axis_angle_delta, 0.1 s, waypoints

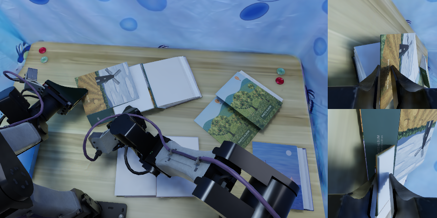R 302 157 44, 59 59 -54, 52 23 82, 18. L 352 311 66, 87 -34 -35, 10 -57 81, 16. Camera 56 0 719, 36 6 -93, 8 -100 -4

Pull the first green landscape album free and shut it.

right position: 0.0 -0.4 -0.4; rotation: -0.77 0.45 -0.44 2.2; gripper: 0.0
left position: 0.2 0.4 -0.1; rotation: 0.43 0.06 0.90 1.5; gripper: 0.0
